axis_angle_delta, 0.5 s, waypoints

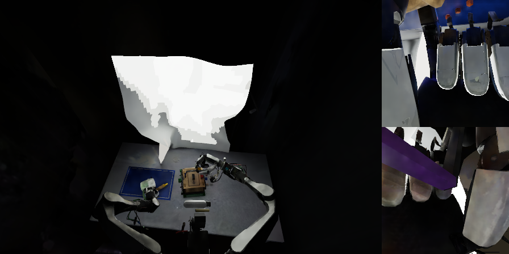R 428 -44 233, -51 73 45, -84 -54 -7, 23, tips 43 97 69, 47 47 75, 26 76 6, 41 75 -7, 54 72 -21. L 384 251 14, 33 -55 -77, 86 51 1, 17, tips 45 -92 66, 44 -48 68, 25 -71 7, 30 -78 -18, 50 -69 -22. Camera -42 23 1209, 64 -3 -77, -3 -100 1

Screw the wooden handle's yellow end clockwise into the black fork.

right position: 0.0 0.6 -1.2; rotation: 0.61 0.40 0.68 0.5; gripper: 0.0; index: 0.0 0.0 0.0
left gripper: 0.0; thumb: 0.0 0.0 0.0; ring: 0.0 0.0 0.0
